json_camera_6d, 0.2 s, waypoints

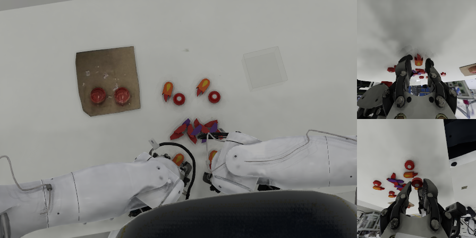R 92 120 1016, -5 16 99, -35 92 -17, 28. L -12 113 1064, 14 -2 99, -81 -57 10, 31. Camera 1088, 0 -17 -98
{"right": {"position": [0.092, 0.120, 1.016], "rotation": [0.936, 0.351, -0.015, -0.349, 0.922, -0.168], "gripper": 0.028}, "left": {"position": [-0.012, 0.113, 1.064], "rotation": [-0.567, 0.819, 0.093, -0.812, -0.574, 0.105], "gripper": 0.031}}

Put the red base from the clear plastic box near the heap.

{"right": {"position": [0.089, 0.126, 1.020], "rotation": [0.898, 0.433, -0.080, -0.440, 0.884, -0.156], "gripper": 0.000}, "left": {"position": [-0.032, 0.106, 1.038], "rotation": [-0.576, 0.813, 0.088, -0.806, -0.583, 0.100], "gripper": 0.060}}
